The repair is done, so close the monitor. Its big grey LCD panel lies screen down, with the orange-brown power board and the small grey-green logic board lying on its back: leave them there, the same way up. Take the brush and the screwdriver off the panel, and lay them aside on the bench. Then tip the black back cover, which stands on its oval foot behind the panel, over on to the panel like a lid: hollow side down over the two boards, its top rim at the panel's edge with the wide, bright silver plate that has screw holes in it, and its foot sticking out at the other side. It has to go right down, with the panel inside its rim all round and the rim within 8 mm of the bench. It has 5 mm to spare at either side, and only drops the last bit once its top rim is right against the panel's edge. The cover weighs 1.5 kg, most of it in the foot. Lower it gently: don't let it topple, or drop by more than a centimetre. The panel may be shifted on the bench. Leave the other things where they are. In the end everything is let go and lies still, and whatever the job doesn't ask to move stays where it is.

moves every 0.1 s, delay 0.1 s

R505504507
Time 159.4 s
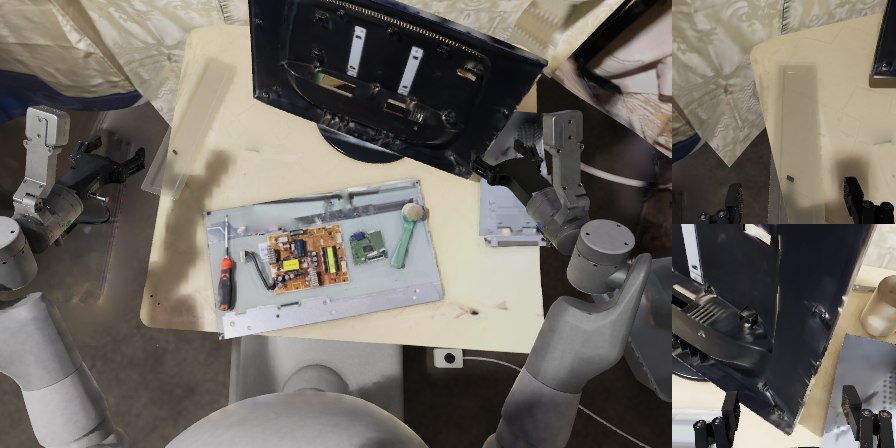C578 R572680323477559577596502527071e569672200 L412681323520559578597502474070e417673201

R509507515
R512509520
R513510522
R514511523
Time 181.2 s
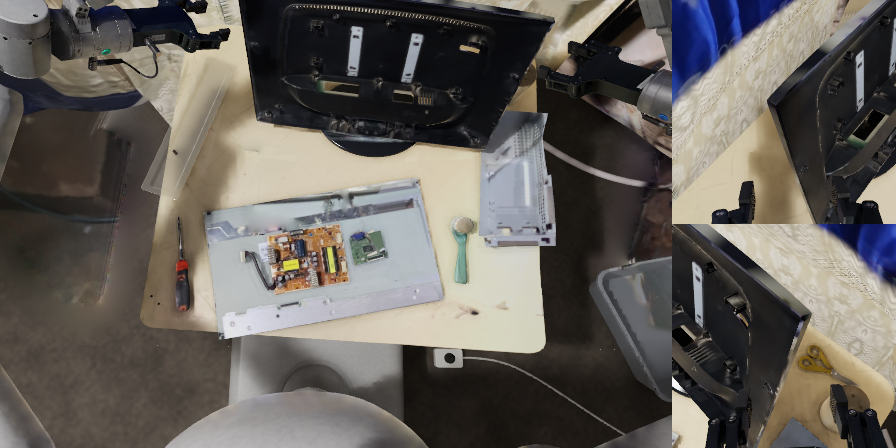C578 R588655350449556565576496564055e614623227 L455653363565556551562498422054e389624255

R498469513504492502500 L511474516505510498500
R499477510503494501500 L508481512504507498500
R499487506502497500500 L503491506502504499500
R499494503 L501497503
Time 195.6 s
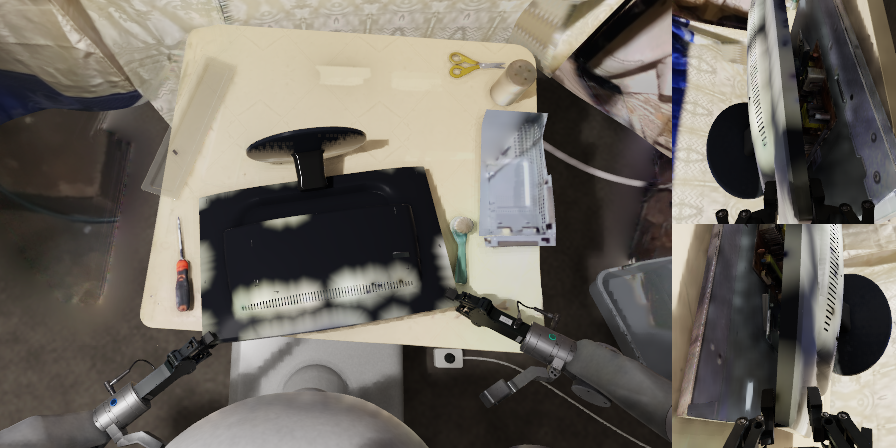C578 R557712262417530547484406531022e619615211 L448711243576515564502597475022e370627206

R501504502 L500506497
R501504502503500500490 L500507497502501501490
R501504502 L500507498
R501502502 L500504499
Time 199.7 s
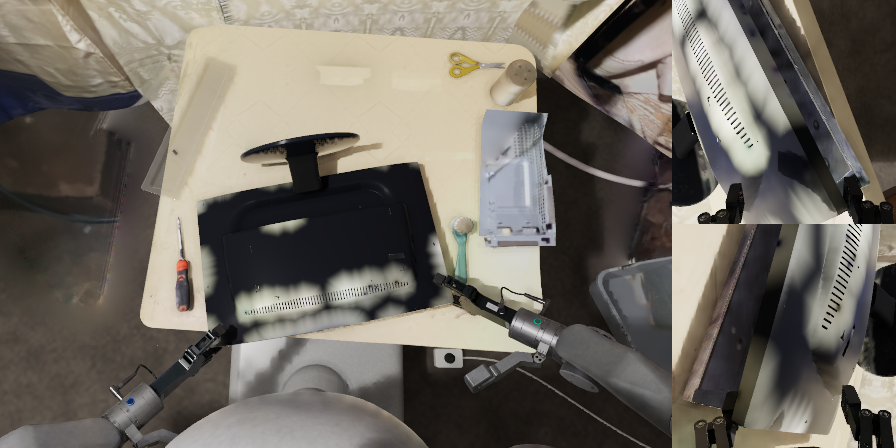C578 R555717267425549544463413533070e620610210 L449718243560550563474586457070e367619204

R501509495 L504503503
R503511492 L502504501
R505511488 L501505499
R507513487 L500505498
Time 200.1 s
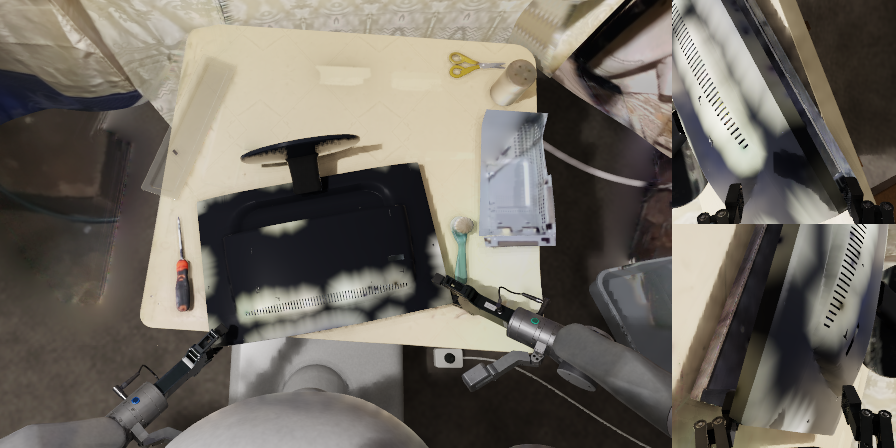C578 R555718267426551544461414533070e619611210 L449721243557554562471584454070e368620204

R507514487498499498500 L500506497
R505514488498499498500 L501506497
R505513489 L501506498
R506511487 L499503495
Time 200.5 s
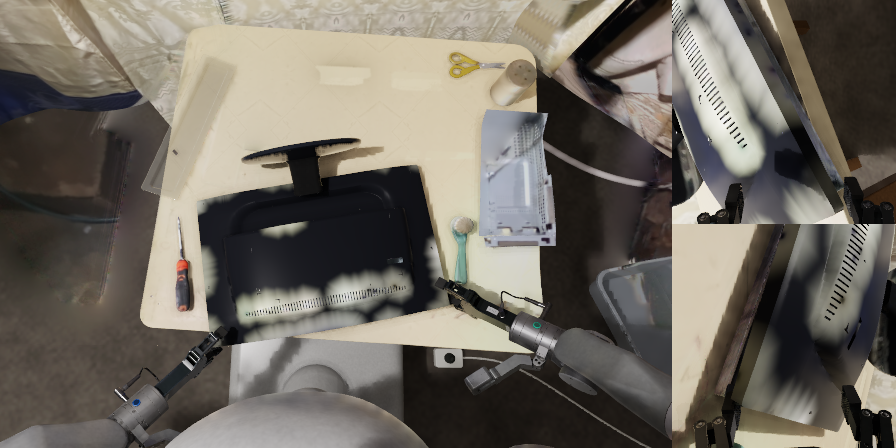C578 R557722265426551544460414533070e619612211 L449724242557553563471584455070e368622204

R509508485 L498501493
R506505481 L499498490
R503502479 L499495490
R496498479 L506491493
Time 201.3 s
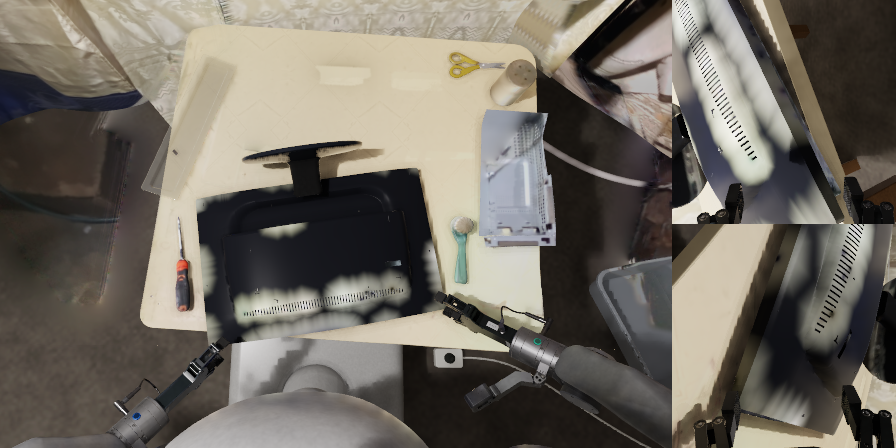C578 R556720259427552544460415533071e620609209 L451721237557553563471584455070e368621203

R495500493 L506495503
R495499494 L506495503
R495499495 L505496503
R497500495 L503497503
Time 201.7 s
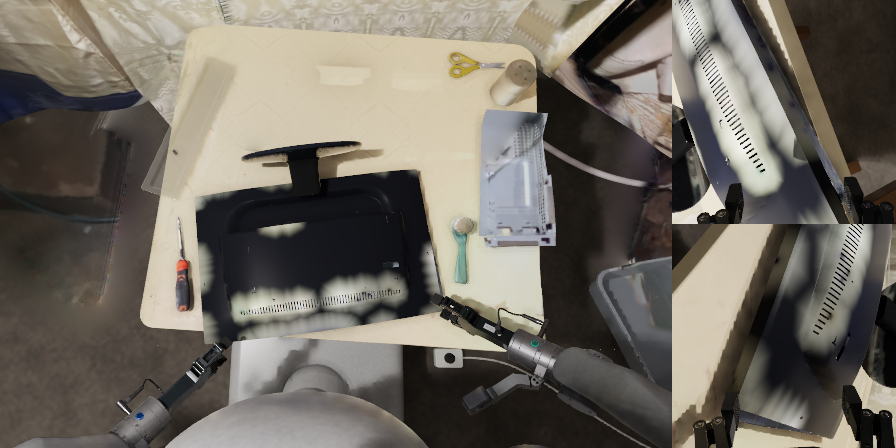C578 R554719258427552543459415534071e620608208 L452720238557553563471584454070e368621204

R498501496 L502498502
R499502496 L502498502
R499502496 L502499502
R499502496 L502499502
R499502496 L501499501
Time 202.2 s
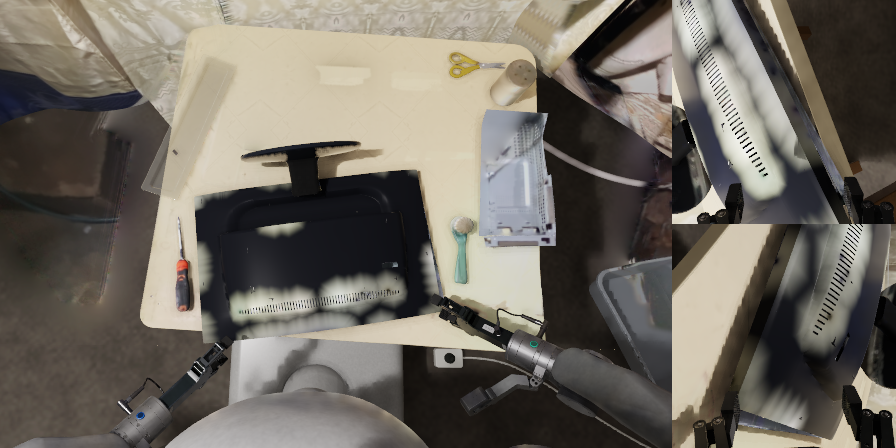C578 R554718257427552543459415534071e620608208 L453720238557553563471584454070e368621204

R499502496
R499502497
R500502497
R500501497
R500501498
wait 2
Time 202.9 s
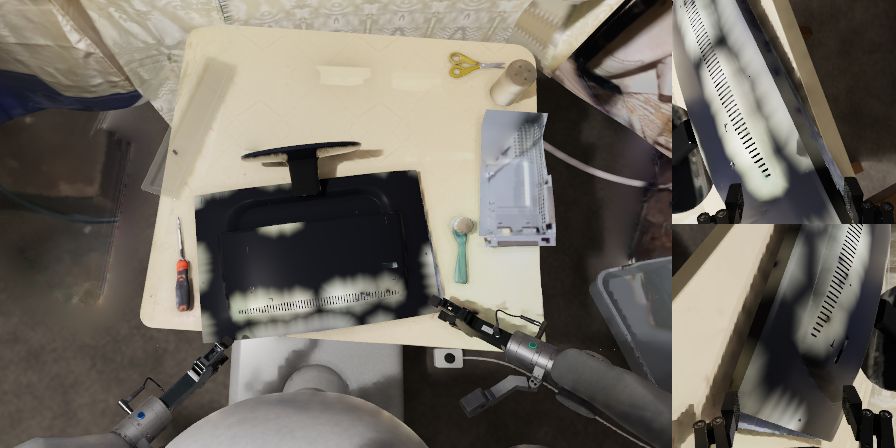C578 R553719257427553543459415534071e620608208 L453719238557553563471584455070e368621204

R501503496
R501505492 L500500501
R496504494
R491502497 L499501501
R489500501
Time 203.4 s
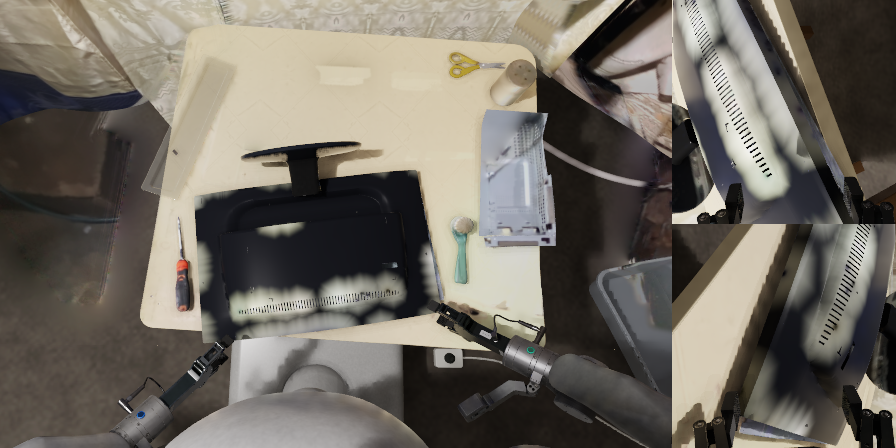C578 R552720255427553543459416534071e620609208 L453719238557553563471585455070e368621204

R490501503
R496500506
R500499508 L499501501
R504499508
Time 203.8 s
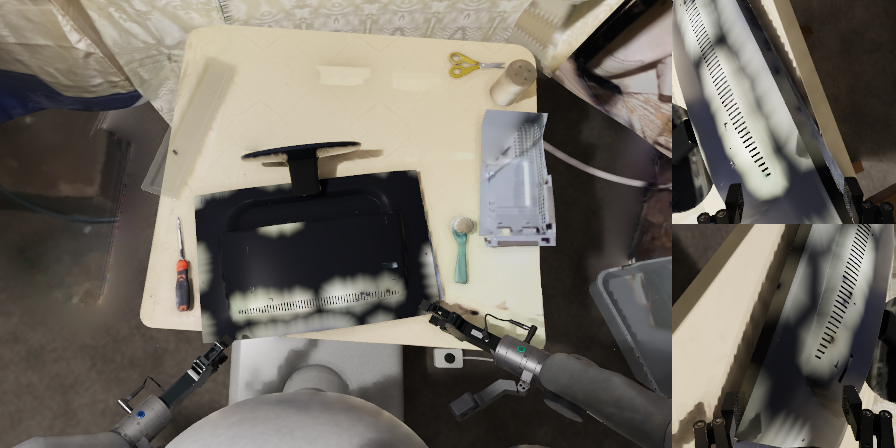C578 R549720255426553542459415534071e620610209 L453720238557553563471585455070e368621204

R506500507
R506500507
R506500508 L500501501
R507499508
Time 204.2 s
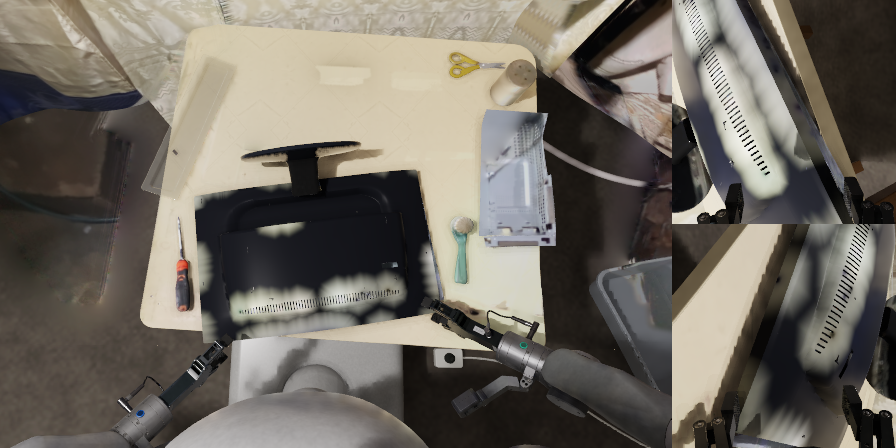C578 R550720256426553542459416535071e620610209 L452720239557553563471585455070e368621204

R507499508 L499501501
R507499508
R507499508
R505499507
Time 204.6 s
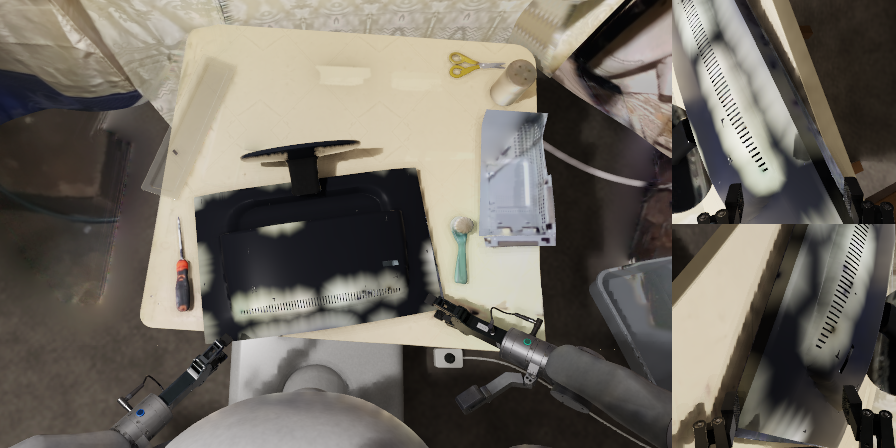C578 R552720258426553542459416535071e620610209 L452720239557553563471584455070e368621204

R503499506
R502499504
R502499504
R502499504
R502499504
R502499504
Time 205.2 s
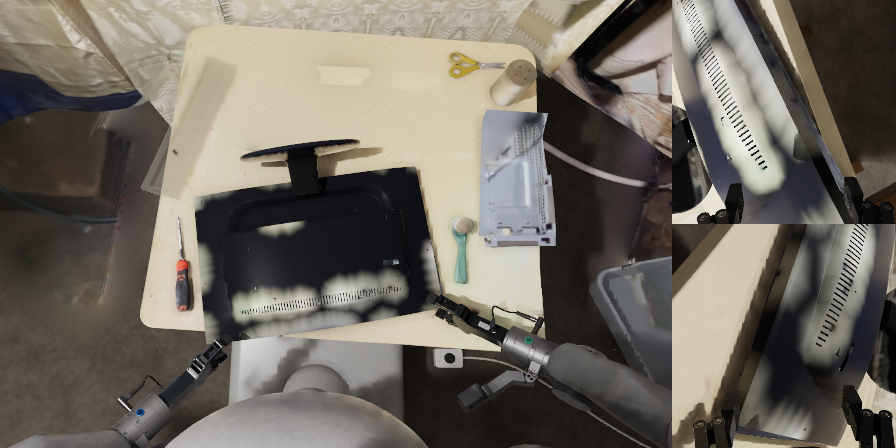C578 R553720258426553542459416535071e620610209 L452720239557553563471585455070e368621204

R502499503
R501500501
hold
hold
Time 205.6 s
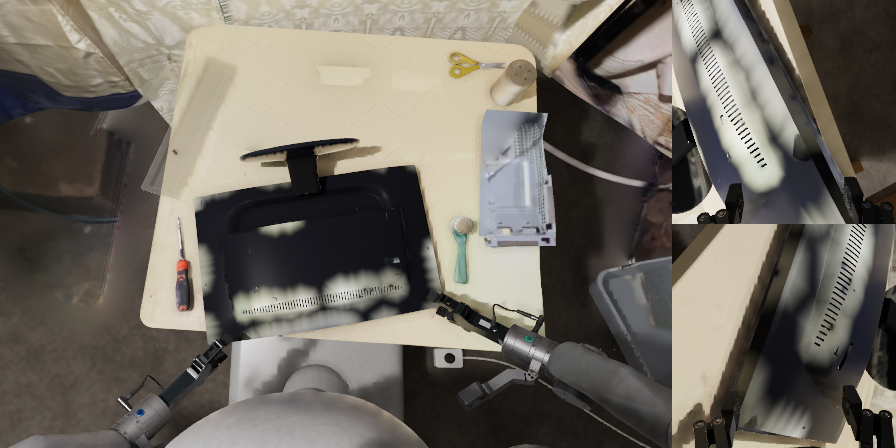C578 R553720259427553543459415534071e620610209 L452720239557553563471585455070e368620204

hold
L498490499
L495481497
L491478509500501501500
L487480522499501502500
L486488534501501503500
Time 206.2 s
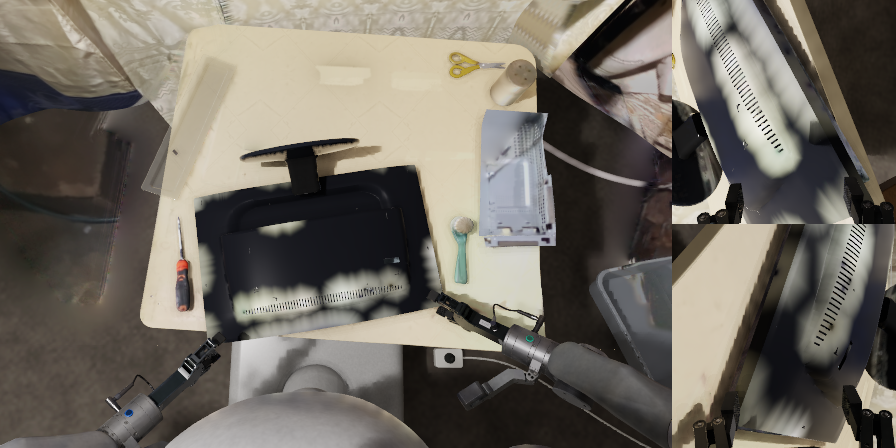C578 R553720259427553543459415534071e620610209 L449714241557554562470584454070e367614203

L489496536501502503500
L490499536
L492499525
L492501524500501502500
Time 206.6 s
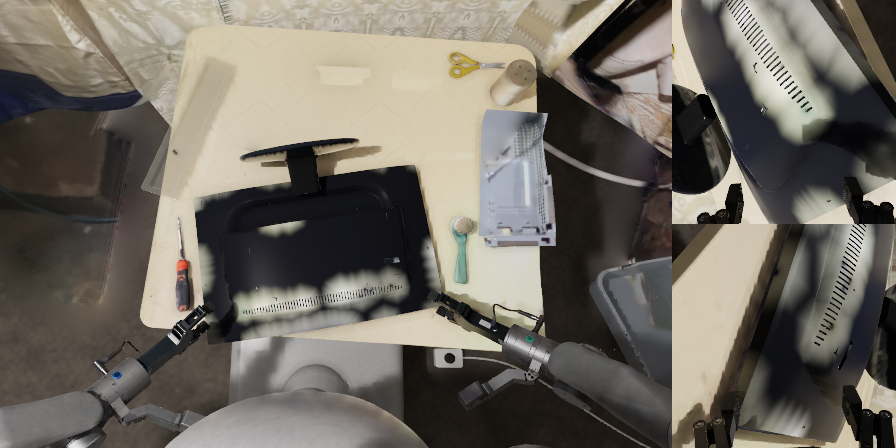C578 R553720259427553543459415534071e620610209 L445712254557555561467583455070e366608204

L491502529499502503500
L489500537501501503500
L492500525
L493500524500501501500
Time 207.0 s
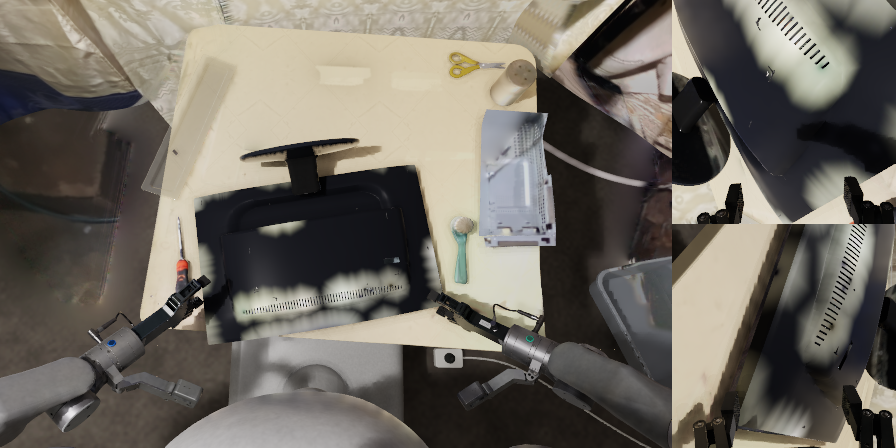C578 R553720259427553543459415534071e620610209 L442712264556557560464582455070e366608204

L492501529499502502500
L490500537501502503500
L493500525
L493500525
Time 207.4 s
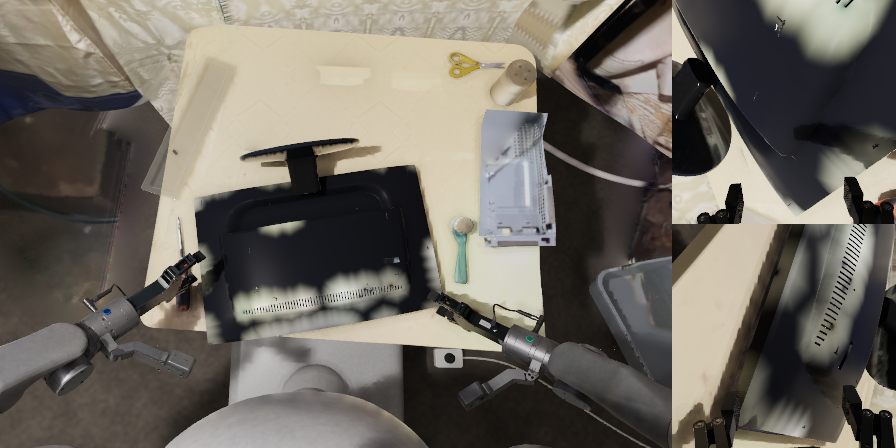C578 R553720259427553543459415534071e620610209 L438713277556559558461581456070e366610206

L492502529499501502500
L490500536500501503500
L493499525
L494502525501501501500
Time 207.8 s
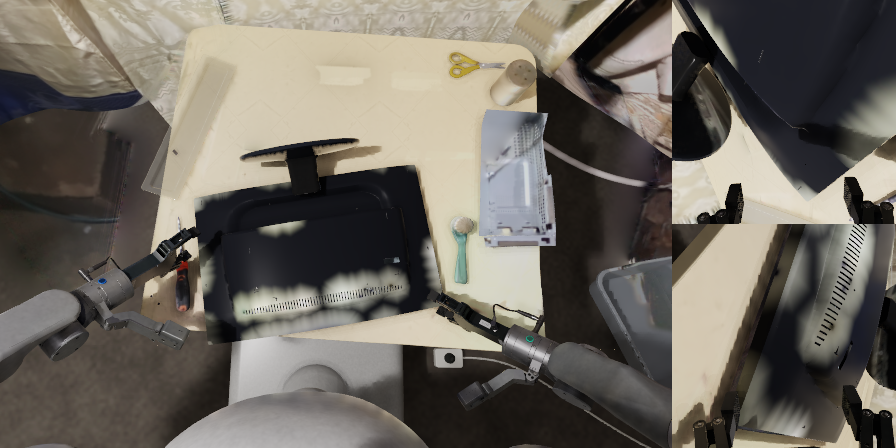C578 R553720259427553543459415534071e620610209 L435713287555561557459579455070e367613208

L493507529500502502500
L492506531
L495511522
L498516515
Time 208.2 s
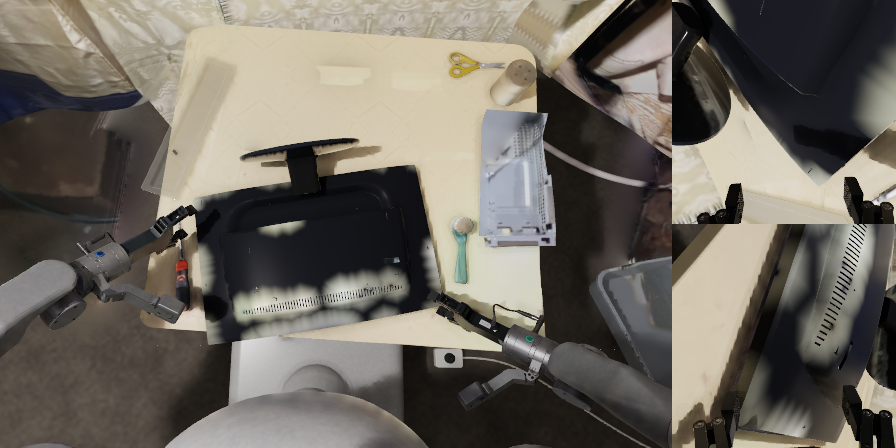C578 R553720259427553543459415534071e620610209 L431716299555562557457579456070e368619212

L500516511
L500509506
L502507504
L503508503
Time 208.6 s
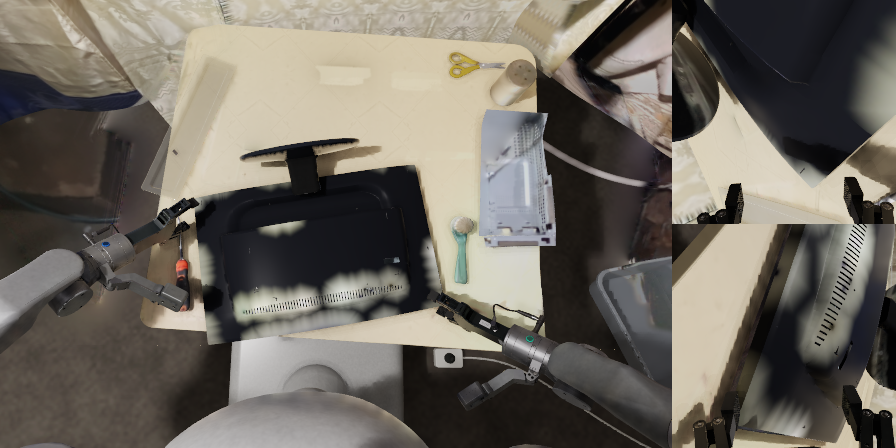C578 R553720259427553543459415534071e620610209 L431720303555562557457579456070e369624215

L504508503
L503507502
L505505501
L506503500
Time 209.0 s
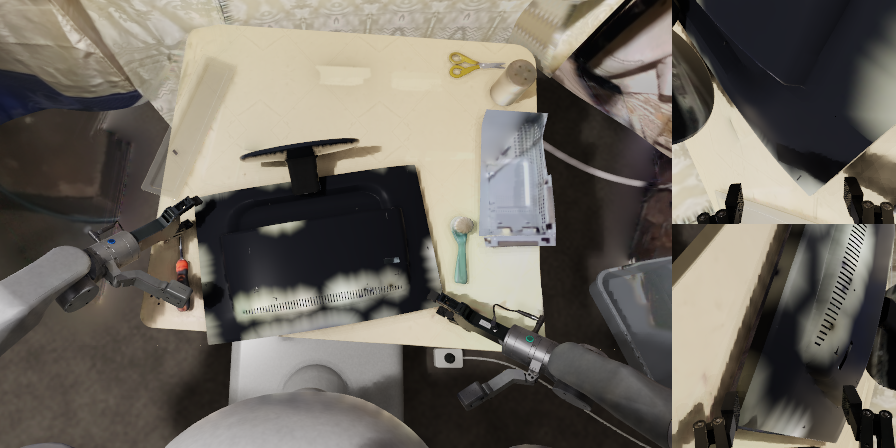C578 R553720259427553543459415534071e620610209 L432723304555561557457579456070e370627217

L505502500
L505501500
L507501499
L506501499
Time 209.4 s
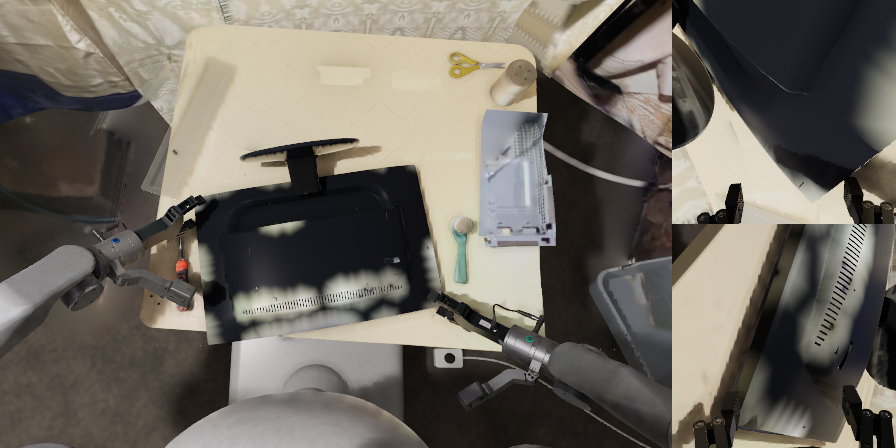C578 R553720259427553543459415534071e620610209 L433723305554562557456579456070e371627217

L505500498
L505500498
L505500498
L505500498
L505500498
L504500498
L503500499
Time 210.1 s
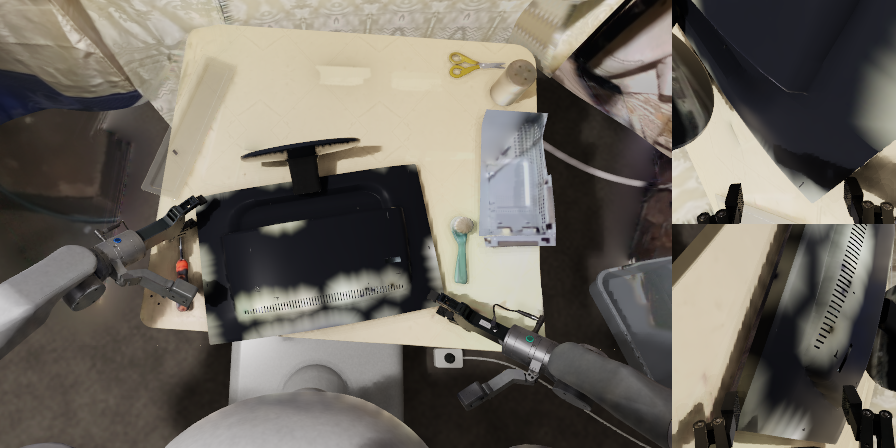C578 R553720259427553543459415534071e620610209 L434723305554562557456579456070e371628217

L502501499
hold
hold
hold
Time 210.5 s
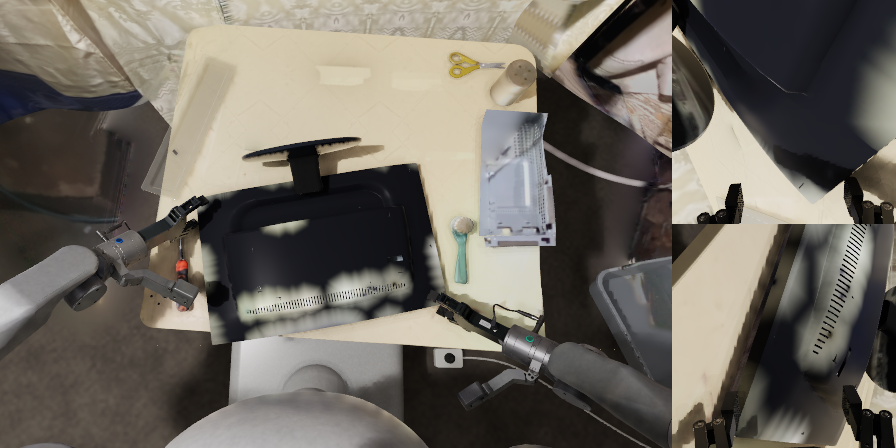C578 R553720259427553543459415534071e620610209 L435723305555562557456579456070e371627217

hold
R500500501 L499499500
L498499500
L495490495
L491482490
R500499501 L492478482
R500499501 L496478476501498500500
